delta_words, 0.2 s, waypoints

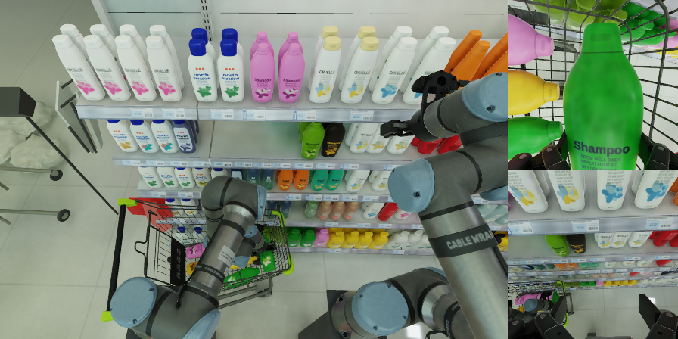R 376 579 490, 3 87 49, 100 0 -5, 88. L 50 1537 485, 29 95 -6, 94 -28 19, 76. Camera 1001, -1 83 55, 100 1 0

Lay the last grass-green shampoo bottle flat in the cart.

R open 1 L right 5 down 63 near 5 tipnear 2 close 40
